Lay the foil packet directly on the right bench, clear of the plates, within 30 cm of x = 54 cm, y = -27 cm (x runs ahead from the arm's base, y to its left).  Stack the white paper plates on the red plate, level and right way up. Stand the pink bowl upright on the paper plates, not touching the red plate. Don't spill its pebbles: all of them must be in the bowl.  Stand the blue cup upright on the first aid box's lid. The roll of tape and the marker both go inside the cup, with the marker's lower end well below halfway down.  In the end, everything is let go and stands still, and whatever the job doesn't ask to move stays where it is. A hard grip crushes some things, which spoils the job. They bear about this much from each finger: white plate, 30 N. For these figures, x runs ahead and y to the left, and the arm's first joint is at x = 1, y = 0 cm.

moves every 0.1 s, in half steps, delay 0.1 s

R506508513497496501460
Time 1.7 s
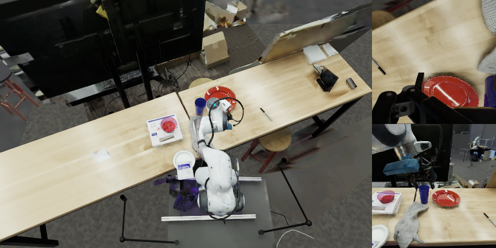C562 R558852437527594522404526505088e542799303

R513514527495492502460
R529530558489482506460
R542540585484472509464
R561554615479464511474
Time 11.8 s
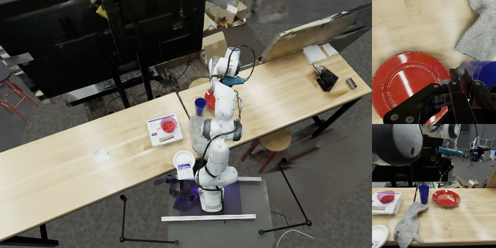C562 R556855492494596471404487477010e547797395

R356480490472518472490
R371486491476516474490
R406488494482514480490
R436486495485514484490
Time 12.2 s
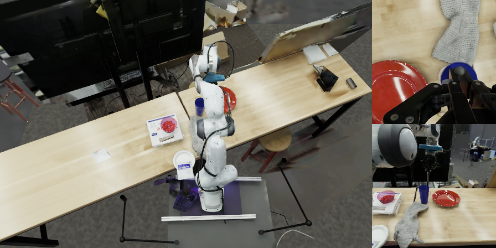C562 R533855490504592461402496482010e539802400

R471482497489512489490
R493478497494510493490
R503478499495510496490
R506478496495510496490
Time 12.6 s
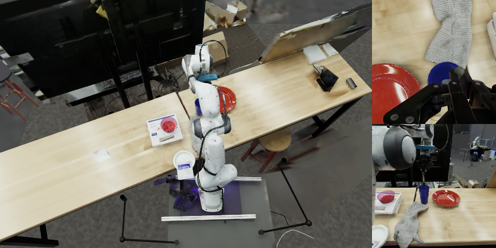C562 R529855490506591458401499483010e536805404

R506478496495510496490
R506480496495508496490
R505484498496506499490
R504486501
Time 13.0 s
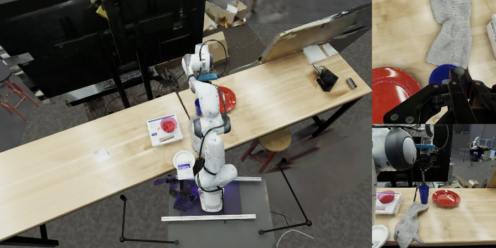C562 R529854489507590456401500486010e536806405

R501490503
R497492503
R496496500
R494498500
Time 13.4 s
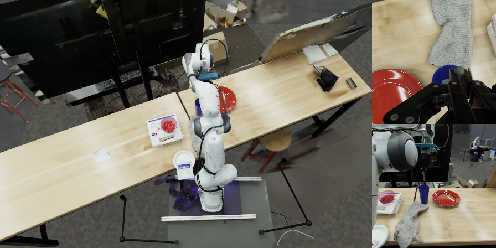C562 R530852490507590456401501487010e537807406

R494500498
R494500498
R496502499
R497502497
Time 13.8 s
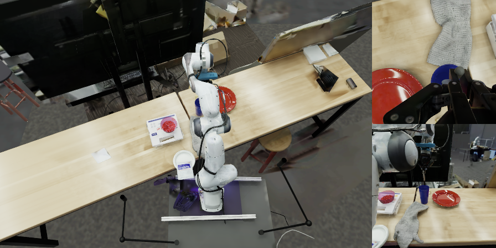C562 R529852490506590456401500487010e537807406

hold
hold
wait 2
R496516499
R492532499
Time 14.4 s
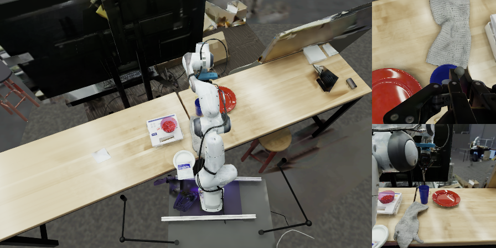C562 R529852489506590456401500487010e537807406

R491564501
R491592501
R493612497
R493620491
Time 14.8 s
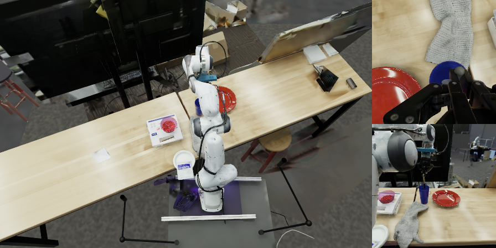C562 R529864491505589455401500487010e536807406

R495620485
R494616483
R495600481
R494586483
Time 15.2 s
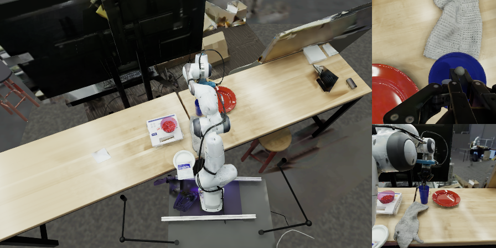C562 R529883491505589454401499488010e536807406

R493560484
R494540487506498500490
R493516491507498498490
R493502491506498500490
